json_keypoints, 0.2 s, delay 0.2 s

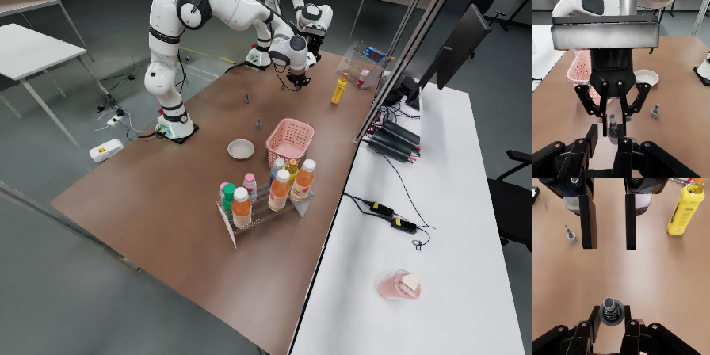R 522 -28 244, -6 56 -82, 100 8 -2, 32. L 524 28 326, 6 -82 -57, -100 -7 0, 28. Camera 844 -1156 876, -22 55 -81, 88 46 7
{"right": {"points": [529.3, -95.9, 343.2, 496.6, -30.2, 244.8, 548.3, -26.3, 243.9]}, "left": {"points": [516.7, 126.4, 395.2, 499.7, 26.8, 326.1, 547.4, 30.0, 326.3]}}

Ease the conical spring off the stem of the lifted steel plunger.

{"right": {"points": [533.9, -91.1, 344.4, 519.2, -23.0, 246.2, 539.2, -21.7, 246.2]}, "left": {"points": [522.7, 121.5, 364.7, 506.0, 21.7, 295.8, 553.8, 25.0, 296.1]}}
